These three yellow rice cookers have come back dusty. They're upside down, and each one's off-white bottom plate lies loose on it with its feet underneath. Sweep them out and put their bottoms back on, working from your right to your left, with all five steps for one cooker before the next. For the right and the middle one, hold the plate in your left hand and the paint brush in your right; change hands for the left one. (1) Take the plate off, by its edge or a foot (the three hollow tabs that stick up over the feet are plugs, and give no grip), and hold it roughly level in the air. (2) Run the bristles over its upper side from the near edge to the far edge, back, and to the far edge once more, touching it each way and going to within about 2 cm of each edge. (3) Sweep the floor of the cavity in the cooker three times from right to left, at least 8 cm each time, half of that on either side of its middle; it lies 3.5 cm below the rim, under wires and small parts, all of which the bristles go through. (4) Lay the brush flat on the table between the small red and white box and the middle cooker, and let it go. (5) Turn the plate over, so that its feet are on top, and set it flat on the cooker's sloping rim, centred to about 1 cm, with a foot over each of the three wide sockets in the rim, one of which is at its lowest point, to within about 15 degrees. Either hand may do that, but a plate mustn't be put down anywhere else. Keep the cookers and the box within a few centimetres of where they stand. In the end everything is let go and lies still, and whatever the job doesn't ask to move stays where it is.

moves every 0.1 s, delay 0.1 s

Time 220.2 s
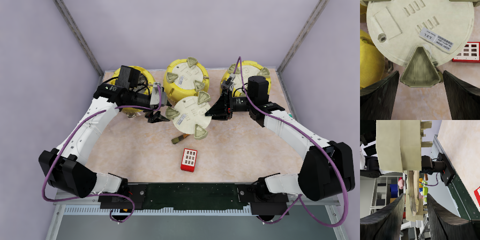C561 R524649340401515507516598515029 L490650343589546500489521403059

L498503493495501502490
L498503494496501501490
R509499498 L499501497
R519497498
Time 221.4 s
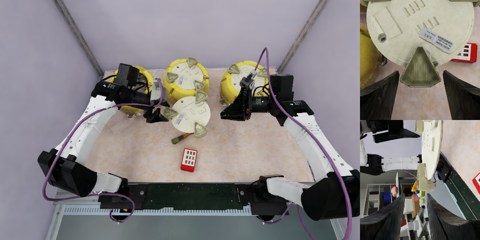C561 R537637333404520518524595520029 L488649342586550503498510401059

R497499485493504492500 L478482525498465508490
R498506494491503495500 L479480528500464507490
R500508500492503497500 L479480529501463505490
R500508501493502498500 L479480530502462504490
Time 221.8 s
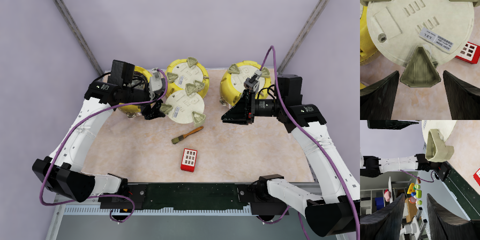C561 R536633327406526522530593519029 L484646346579557522523504403059

R500507501494501499500 L480478529503462502490
R500506500495500499500 L480476529505462501490
R499505499495499499500 L479474530506462500490
R499504500496499499500 L478473530507461499490
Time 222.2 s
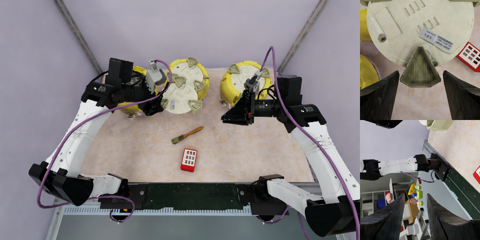C561 R536634327407528522532593516029 L480644351567562540550502413059

R499503501 L478472530508461498490
L477472530509460497490
R500498501 L476472530509460497490
R500497500 L474472530510460497490
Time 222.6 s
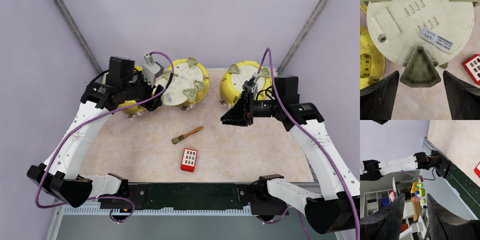C561 R536636327407530520532594512029 L476642355552565556572502431059

L474472529510460496490
L473476529510460496490
L474480529510459497490
L474482530510459497490
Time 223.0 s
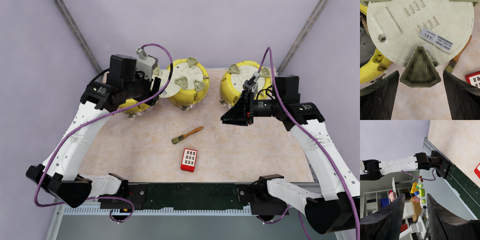C561 R536635327407529521532594512029 L472639359534564569589502454059

L474486530510459498490
L472488529510459498490
L471490527510458499490
L471490525511458499490
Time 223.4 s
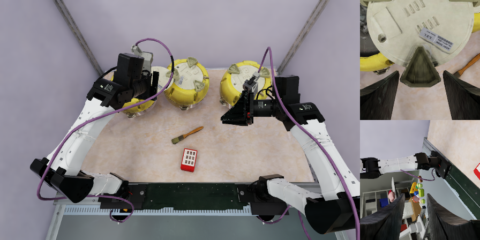C561 R536635327407529521532594513029 L468640364513564576598502481060

L471493523511458501490
L470496520511458502490
L470498519512458503490
L470499518513459504490
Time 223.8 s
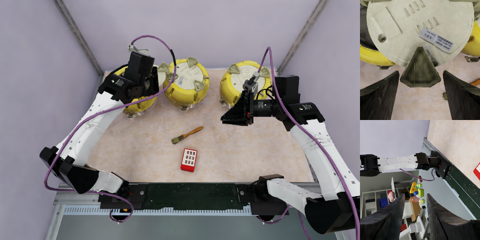C561 R536635327407529521532594513029 L465642369490563577599503510060

L471500518515459505490
L471500518516459505490
L472501518518461506490
L473502518520462507490
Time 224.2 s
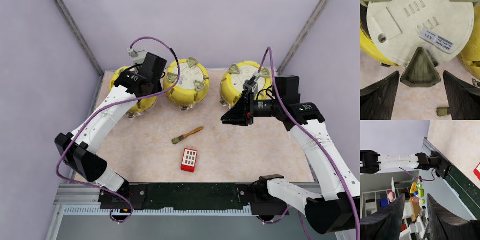C561 R536635327407529521532594513029 L462648373466560573592505539060

L474503515520467507490
L476502514520471507490
L478494510518478507490
L479495507515484508490
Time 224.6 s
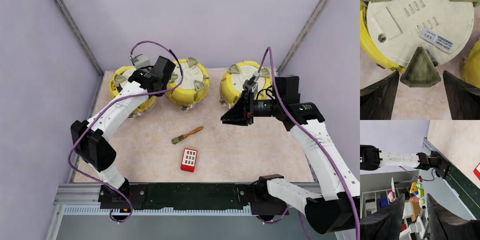C561 R536635327407529521532594513029 L460654377449555567580502559060

L480496505513488508490
L481500504511490508490
L482497504510490508490
L482493505511491507490
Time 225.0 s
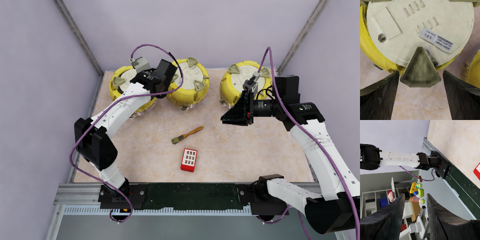C561 R536635327407529521532594513029 L459658378446553565578501563060

L482492505511491507490
L482495505511491508490
L482496504510492508490
L482496504510492508490
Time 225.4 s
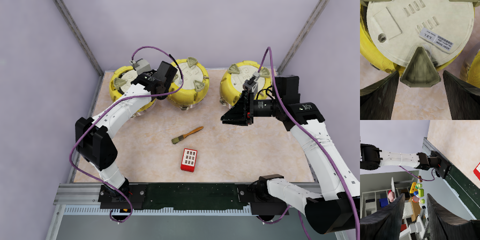C561 R536635327407529521532594513029 L459660378446553566577500563060

L482493504510492508490
L482491502509492507490
L482490501508492507490
L482490500507493507490
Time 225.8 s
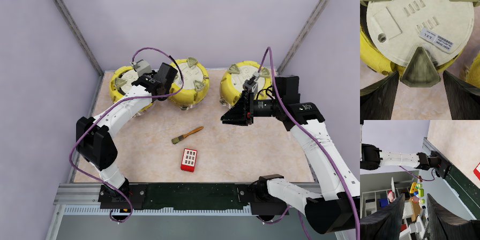C561 R536635327407529521532594513029 L459661379445551567577499564060

L482490500507493507490
L482490500507493507490
L483490499507493507490
L484489499506493507490
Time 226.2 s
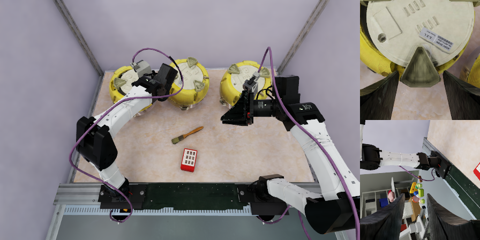C561 R536635327407529521532594513029 L459661380444549567576499565060

L486487499506494506490
L489487500505495504490
L492488499504497503490
L496491499503498501490
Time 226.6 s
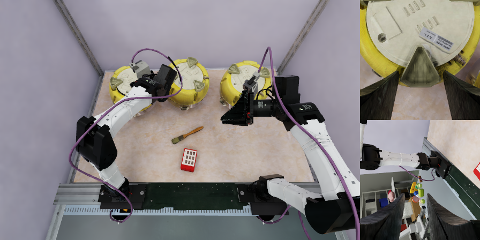C561 R536635327407529521532594513029 L456660380439545566574501568060

L498495499
hold
hold
L502502500
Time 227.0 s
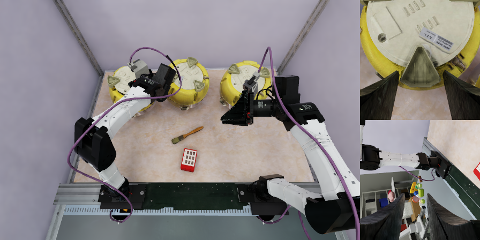C561 R536635327407529521532594513029 L455658380438542566572499569060

L502502500
L502502500
L502502500
L502502500
L502502500
L502502501
L502501501
L502501501
L502501501
L502508501
L503516501500500500490
L503515501
L502514501
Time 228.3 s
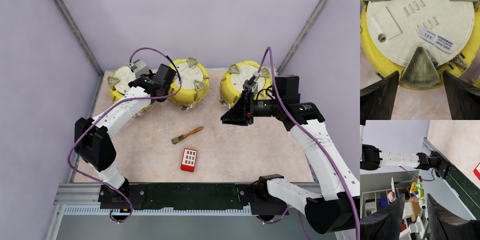C561 R536635327407529521532594513029 L454659379438542566572500569060

L502510502
L502508502
L502509501
L501509501
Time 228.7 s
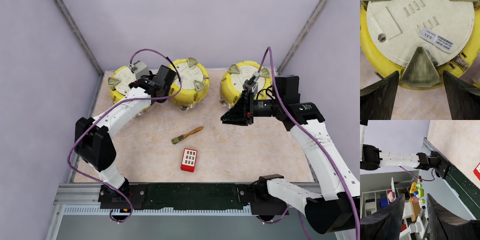C561 R536635327407529521532594513029 L455660379438542566572499569060

L501512501
L500512502
L500509502
L500506502
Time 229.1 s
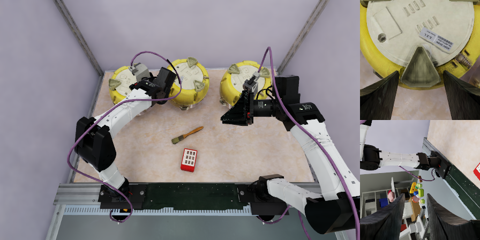C561 R536635327407529521532594513029 L455662379438542566572499569060

L501503502
L501503501
L501503501499500501529
L500503500499500501529
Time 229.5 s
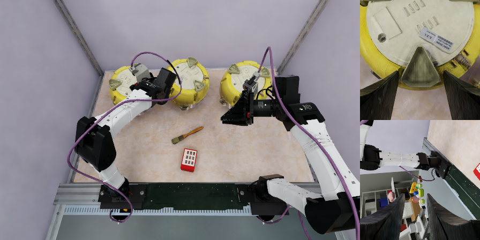C561 R536635327407529521532594513029 L455663380438542566572498569060

L500502500499500501527
hold
hold
hold
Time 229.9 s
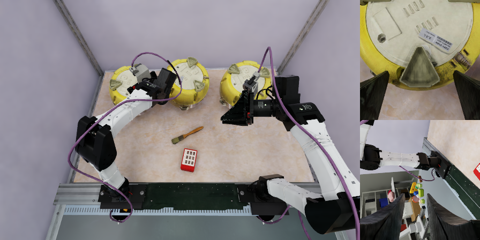C561 R536635327407529521532594513029 L455663380438542566572499569088

hold
L502490497
L504480494
L506470493
L507464491
L517478485498503502500
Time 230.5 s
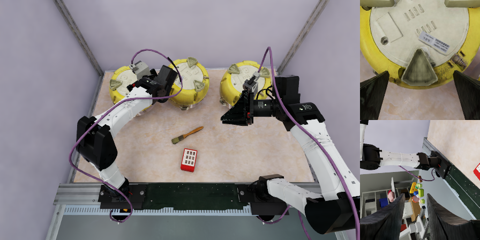C561 R536635327407529521532594513029 L456659380438542566572499569088

L525494480495506504500
L533509475493510505500
L536514474493512505500
L531512476494510504500
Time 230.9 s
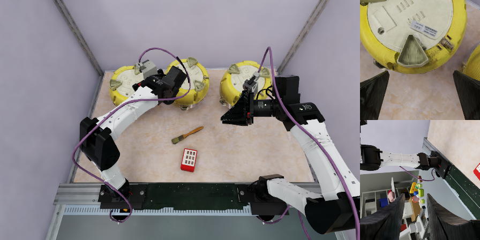C561 R536635327407529521532594513029 L465656375442543569577502563088

L526513479495509504500
L521511483496507504500
L518512486496506504500
L515511488496505504500
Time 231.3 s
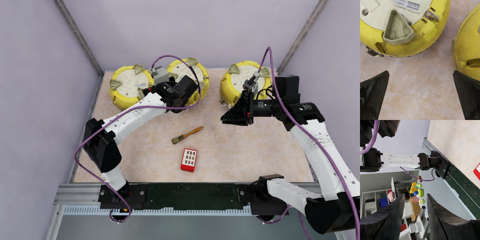C561 R536635327407529521532594513029 L474659369448544574584507555088

L509508491497504503500
L506507492498503503500
L505506493498502502500
L507505494498503502500
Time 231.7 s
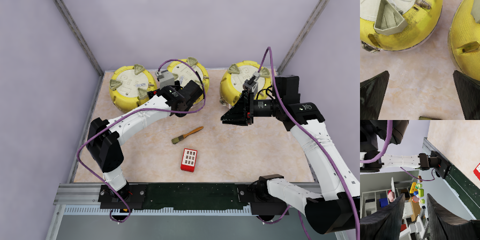C561 R536635327407529521532594513029 L478661367450544575586510551088

L508505494498503502500
L508505495498503502500
L508505495498503502500
L506504496498502502500
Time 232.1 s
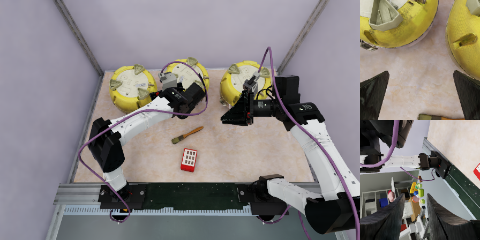C561 R536635327407529521532594513029 L480663366452544576587511549088

L504503496
L502501497
L500499497
L500498497
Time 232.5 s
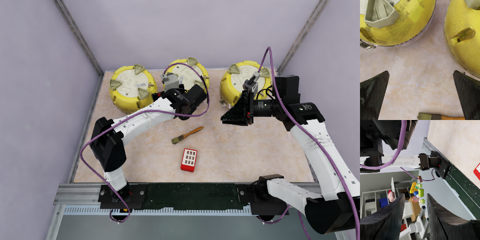C561 R536635327407529521532594513029 L481664366452545576587513548088

L500498497
L500498498
L500498499
L500498500
L501498500
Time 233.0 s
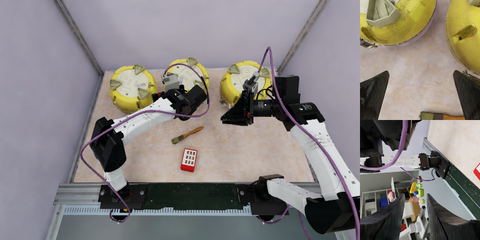C561 R536635327407529521532594513029 L481664365452545575587514547088

L501498500
L501498500
L501498501
hold
hold
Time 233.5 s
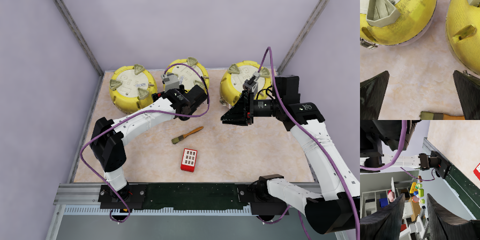C561 R536635327407529521532594513029 L481664365452545575587514547088

hold
hold
hold
hold
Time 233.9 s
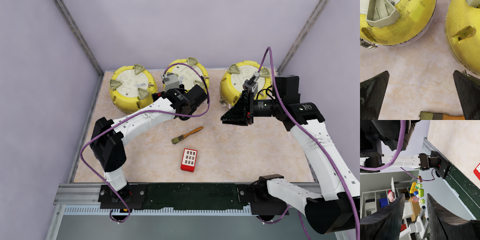C561 R536635327407529521532594513029 L481663365452545575587514547088

hold
hold
hold
hold
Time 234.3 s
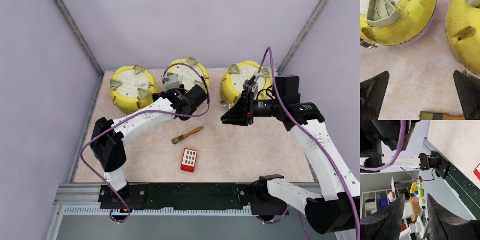C561 R536635327407529521532594513029 L481663365452545575587514547088

hold
hold
hold
hold
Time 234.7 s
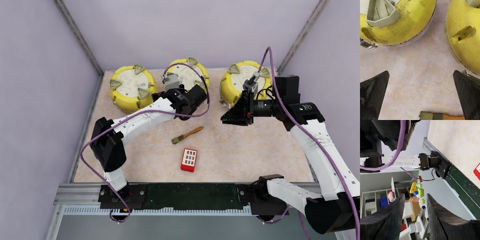C561 R536635327407529521532594513029 L481663365452545575587514547088

done
